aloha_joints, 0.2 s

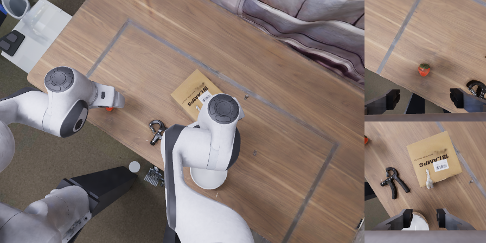R joints 15 15 7 -124 -3 139 12, 521 -34 189, -1 -1 -100, 84 -54 0, 39. L joints 9 0 3 -157 0 157 30, 389 337 140, 0 1 -100, 46 -89 0, 78. Camera 395 -4 961, 12 6 -99, 53 -85 1
[0.166, -0.004, 0.055, -2.736, 0.004, 2.740, 0.523, 1.00, 0.267, 0.268, 0.131, -2.159, -0.053, 2.420, 0.210, 0.50]

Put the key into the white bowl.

[0.170, 0.133, 0.059, -2.682, -0.021, 2.813, 0.474, 1.00, 0.273, 0.431, 0.147, -2.007, -0.094, 2.430, 0.096, 0.52]
